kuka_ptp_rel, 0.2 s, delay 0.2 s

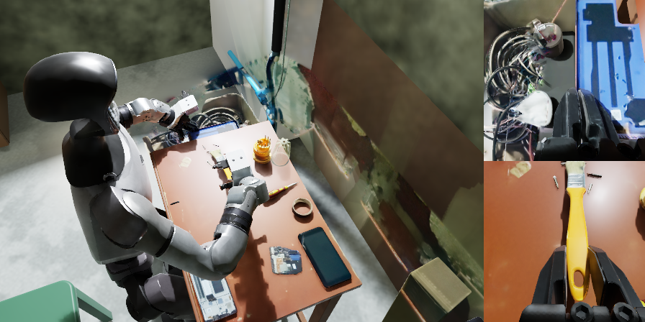R joints -52 -30 48 3 19 38 51, 262 33 57, -4 70 -72, 100 3 -2, 18. L joints 8 37 16 -1 -23 37 -18, 239 317 -19, 68 1 -73, -3 -100 -4, 2. Camera 71 -520 913, 22 57 -79, 93 -36 0

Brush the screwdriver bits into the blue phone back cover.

R: PTP_REL {A1 -1.90, A2 6.71, A3 0.45, A4 3.20, A5 -0.43, A6 3.34, A7 -3.84}
R: GRIP(0.0)
L: GRIP(0.0)
